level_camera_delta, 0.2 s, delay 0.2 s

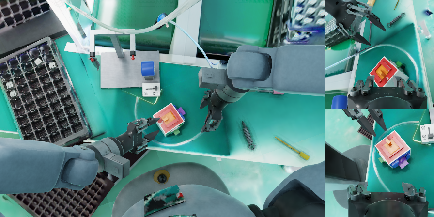R 117 1017 156, -26 93 -27, 2 28 96, 76. L -17 1019 138, 62 65 43, -5 59 -81, 42. Camera 1129, 0 98 18, 100 0 0

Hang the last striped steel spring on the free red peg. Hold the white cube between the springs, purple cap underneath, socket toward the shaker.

R540503492496529482478 L496504500524522513516
